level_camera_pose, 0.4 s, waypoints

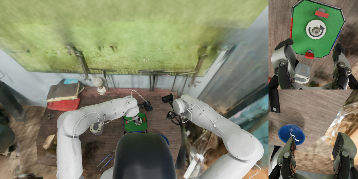R 279 1001 353, -3 100 9, 94 0 33, 79. L 40 1036 353, 19 98 7, 36 -1 -93, 74. Camera 1211, 2 87 49, 100 -2 0
R570750338497600509594500533079 L510759338519598507536499407074

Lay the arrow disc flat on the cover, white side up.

R570750338497600509594500533080 L499746342520598508536500407090
